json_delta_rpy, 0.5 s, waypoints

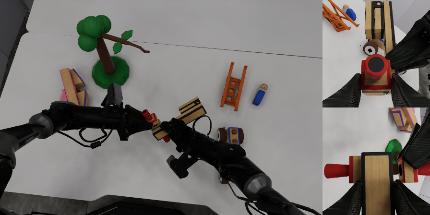R 304 -12 160, 39 69 -61, 32 52 79, 31. L 318 51 169, 17 -92 -35, -79 -34 52, 31. Camera 108 -23 870, 34 5 -94, 15 -99 0

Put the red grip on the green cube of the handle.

{"right": {"grip": 0.20}, "left": {"position": {"x": 0.1, "y": -1.1, "z": -4.8}, "rotation": {"roll": 0.7, "pitch": 0.1, "yaw": 0.0}, "grip": 0.19}}
